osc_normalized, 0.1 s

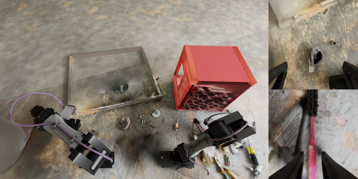R 154 -456 15, 37 20 -91, 47 -88 0, 28. L 152 362 165, 33 -7 -94, -17 -98 1, 89. Camera -135 32 929, 56 -2 -83, -1 -100 2

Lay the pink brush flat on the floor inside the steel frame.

[-0.006, 0.000, 0.000, 0.000, 0.012, 0.000, 1.00, 0.000, 0.000, 0.000, 0.000, 0.000, 0.000, -1.00]
